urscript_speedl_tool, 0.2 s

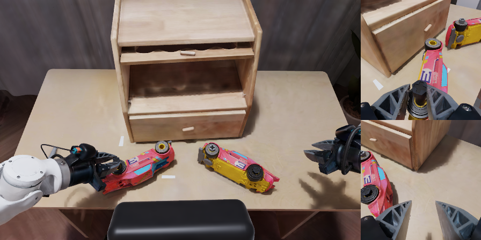R 366 662 375, -42 71 57, 81 1 59, 32. L -183 715 364, 61 60 51, 64 0 -77, 19. Camera 853, 1 81 58, 100 -1 0

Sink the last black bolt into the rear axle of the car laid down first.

speedl(in_tool([0.000, 0.000, 0.000, 0.00, 0.00, 0.00]), a=5) # right
rq_move(159) # right
speedl(in_tool([-0.020, -0.003, 0.015, 0.00, 0.00, 0.00]), a=5) # left
rq_move(255) # left
